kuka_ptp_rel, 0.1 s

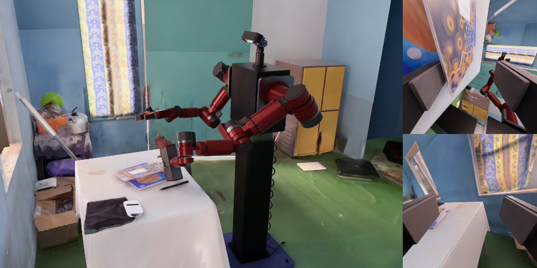R joints 122 -78 62 75 -115 7 -26, 575 -253 153, 88 47 6, 47 -85 -25, 78. L joints -142 -101 72 -47 -44 91 -9, 570 197 67, 12 -90 -42, 9 -42 91, 61. Camera 901 1617 740, -32 -88 -34, -94 34 0

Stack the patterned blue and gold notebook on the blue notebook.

R: GRIP(78.0)
L: PTP_REL {A1 0.06, A2 0.19, A3 0.06, A4 0.62, A5 -0.19, A6 -0.42, A7 0.47}
L: GRIP(76.2)
